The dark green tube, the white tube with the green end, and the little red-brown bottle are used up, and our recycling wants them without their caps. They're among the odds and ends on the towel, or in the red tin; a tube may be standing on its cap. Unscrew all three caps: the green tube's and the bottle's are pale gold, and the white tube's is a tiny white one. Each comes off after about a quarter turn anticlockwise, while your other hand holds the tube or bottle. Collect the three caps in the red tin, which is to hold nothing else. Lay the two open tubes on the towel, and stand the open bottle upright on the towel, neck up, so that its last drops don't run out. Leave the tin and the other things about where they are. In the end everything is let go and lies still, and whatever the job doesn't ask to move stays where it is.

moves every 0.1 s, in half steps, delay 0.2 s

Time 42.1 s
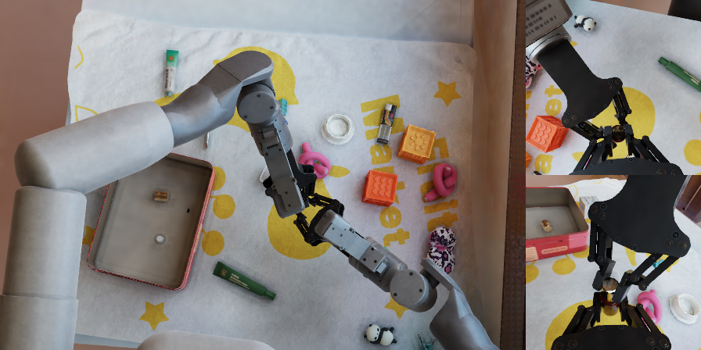C579 R514810302433541562559480578021e604745206 L515803298530579447406516471016e435710293

R495500497501522506490 L497500495494462493490
R495500495501522506490 L497500495494462493490
R495500497501522506490 L497500495494462493490
R495500495501522506490 L495500495495464495490e435510494
R495500495501522506490 L495500495493464496490e436514491
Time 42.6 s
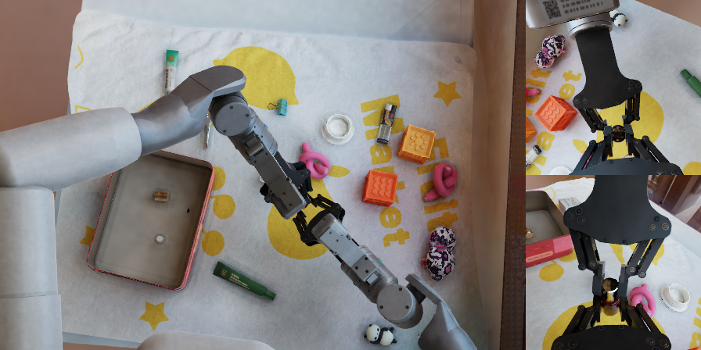C579 R515810303443538573572480566021e603747204 L516803299549576457420520444016e425708293

R497502495501522506490 L499500494492462494490
R497504495501520506490 L497502495494460493490
R495504495501520506490 L497502495494462493490
R495504495501522504490 L495502495494462493490
R497506497501522504490 L497502495494462493490
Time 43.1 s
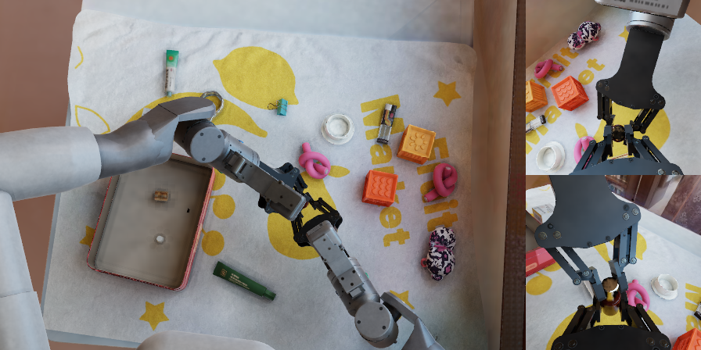C579 R515809304458533584585482550021e599753200 L516802299566571474446521419016e411710291

R497508497501522506490 L497502495492462494490
R497508497501522506490 L497502495492462494490
R497508495499514504490 L497502495495478497490e472522488
R497506495 L496502493498494500490e486516493
R500504498
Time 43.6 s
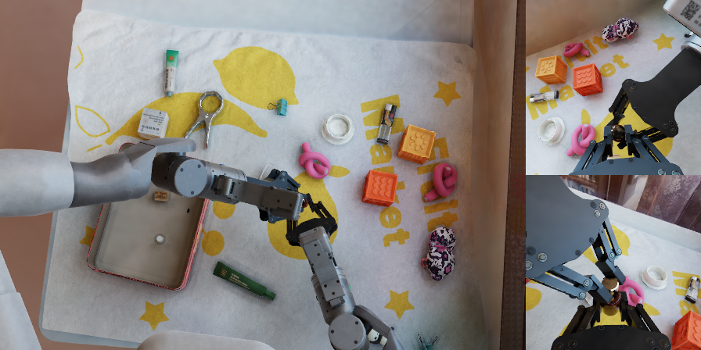C579 R515810304473530591593484533021e593759198 L516802300575566495476520405016e402713287

hold
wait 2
R500510500 L499494496
R502516501 L499486496
R503520503 L499480496
R501520504 L497478497
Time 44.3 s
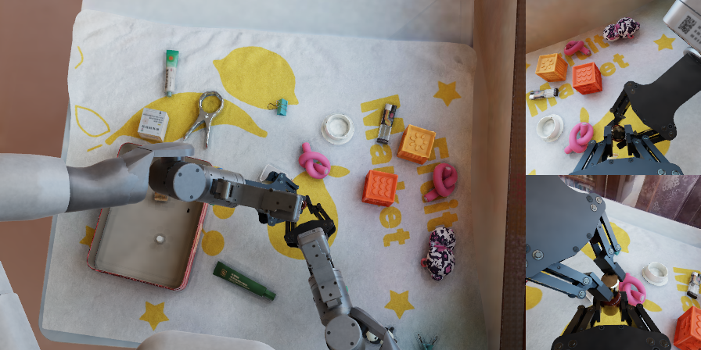C579 R515812303474531592594485531021e592760198 L516802299575566496478519404016e400714286

R501516498 L478490503
R503510489 L462504512498500500490
R504508484 L440514517495498503490
R507510480 L431516521495496505490
R506508482498498500490 L436514522497496505490
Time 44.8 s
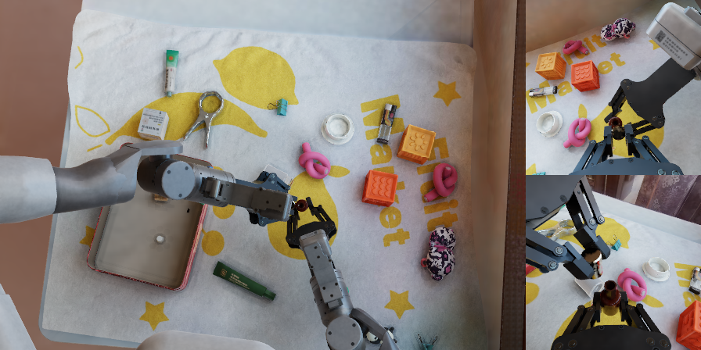C579 R516815302474531592594485531021e592761197 L509800299575566494477516404016e394712284

R505510480495498503490 L437514522497496503490e460508473
R507510480493500506490 L434514523499496502490e457510469
R507512478493500506490 L431516521497494503490
R509514477493498506490 L433520519497494505490
R508516475491498506490 L429526520500494506490
